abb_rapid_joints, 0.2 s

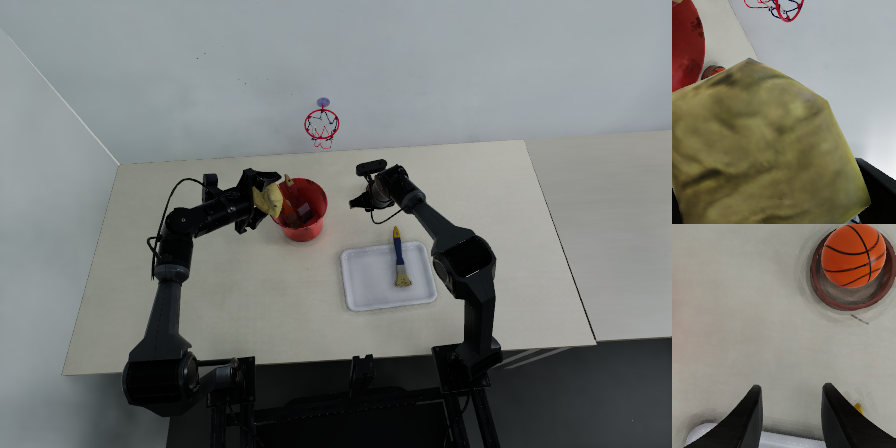R joints 19 116 -93 -1 52 11, 436 -107 135, 29 10 -95, 22 -97 -4, 33. L joints -1 73 -67 -59 52 -21, 351 151 350, 60 -66 -45, 33 -31 89, 85. Camera -118 12 1071, 47 -1 -88, -5 -100 -2
T_ROB_R: MoveAbsJ [19.3,116.3,-92.9,-1.4,52.2,11.4], vmax, fine, tool0;
T_ROB_R: g_MoveTo 32.6;
T_ROB_L: MoveAbsJ [-0.6,73.3,-67.3,-59.1,51.9,-20.9], vmax, fine, tool0;
T_ROB_L: g_MoveTo 85.1;

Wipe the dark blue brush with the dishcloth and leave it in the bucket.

T_ROB_R: MoveAbsJ [13.7,119.6,-90.9,-0.1,61.6,13.8], vmax, fine, tool0;
T_ROB_R: g_MoveTo 34.4;
T_ROB_L: MoveAbsJ [-5.4,82.5,-79.5,-54.6,56.5,-34.7], vmax, fine, tool0;
T_ROB_L: g_MoveTo 70.3;
